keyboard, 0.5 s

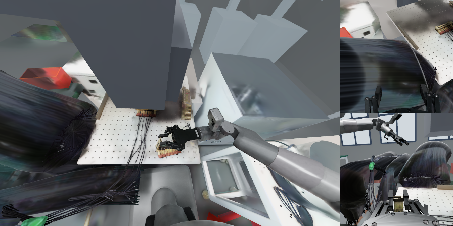R 13 318 90, -95 -18 -23, -24 0 97, 18. L -498 223 30, 32 58 75, 92 1 -40, 70. Camera 453, 9 85 52, 99 -11 0

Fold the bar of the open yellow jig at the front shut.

R> d22 f8 w6 i1 l5 x1
